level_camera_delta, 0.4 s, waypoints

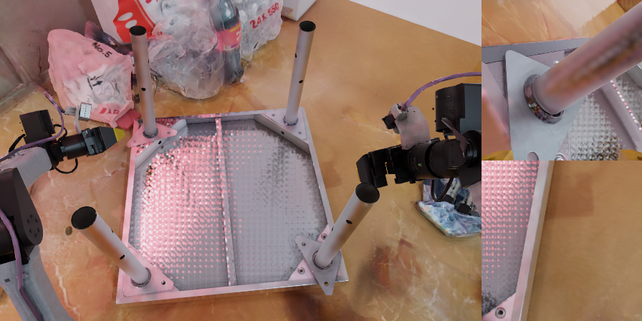R 279 545 344, -19 85 49, 95 5 29, 94. L -323 707 536, 82 25 51, 50 -74 -45, 46. Camera 831, 0 84 54, 100 0 0

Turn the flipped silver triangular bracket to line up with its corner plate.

R552491465493524496501 L503490504517507520501
